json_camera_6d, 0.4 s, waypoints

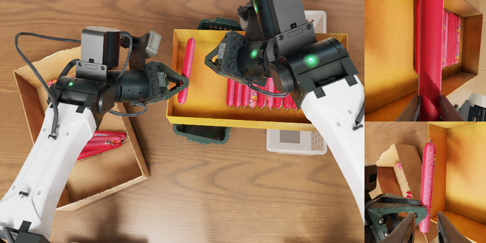R 59 -109 651, -58 -11 81, 79 20 59, 21. L -3 -75 707, 82 -10 57, 56 -13 -82, 16. Camera 875, -9 -21 -97
{"right": {"position": [0.059, -0.109, 0.651], "rotation": [0.224, -0.974, 0.033, 0.785, 0.201, 0.586], "gripper": 0.021}, "left": {"position": [-0.003, -0.075, 0.707], "rotation": [-0.152, -0.987, 0.053, 0.555, -0.130, -0.822], "gripper": 0.016}}

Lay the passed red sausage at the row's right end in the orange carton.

{"right": {"position": [0.046, -0.104, 0.661], "rotation": [0.220, -0.974, 0.045, 0.774, 0.202, 0.600], "gripper": 0.020}, "left": {"position": [0.009, -0.073, 0.685], "rotation": [-0.207, -0.977, 0.049, 0.535, -0.155, -0.831], "gripper": 0.010}}
